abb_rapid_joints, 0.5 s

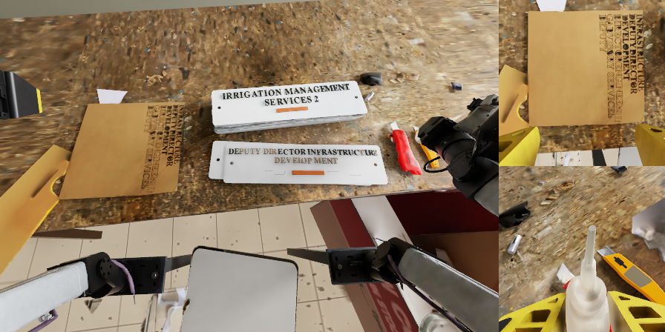R joints -30 69 30 6 1 8, 308 -487 135, 72 -43 -54, -56 -82 -10, 25. L joints 13 78 97 -83 5 11, 275 360 304, 44 1 -90, 2 -100 -1, 67. Camera 60 -2 557, 37 -2 -93, -4 -100 1
T_ROB_R: MoveAbsJ [-29.5,68.9,30.3,6.0,1.0,7.7], vmax, fine, tool0;
T_ROB_R: g_MoveTo 25.4;
T_ROB_L: MoveAbsJ [13.4,77.9,97.1,-83.4,5.1,11.3], vmax, fine, tool0;
T_ROB_L: g_MoveTo 67.3;

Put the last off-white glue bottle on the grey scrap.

T_ROB_R: MoveAbsJ [-47.1,95.9,44.6,19.4,-3.4,5.9], vmax, fine, tool0;
T_ROB_R: g_MoveTo 19.9;
T_ROB_L: g_MoveTo 67.7;
